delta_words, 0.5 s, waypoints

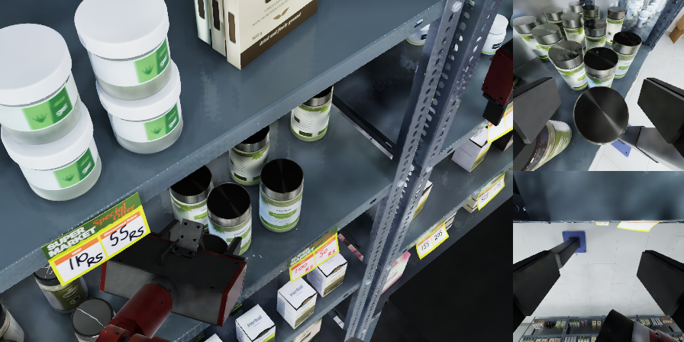R 412 775 692, 2 100 1, 78 -2 63, 78. L -70 744 417, 25 58 78, 95 0 -30, 77. Camera 888, 0 81 58, 100 0 0

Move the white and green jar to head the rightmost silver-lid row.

R close 1 L right 3 down 36 near 1 tipaway 0 open 1
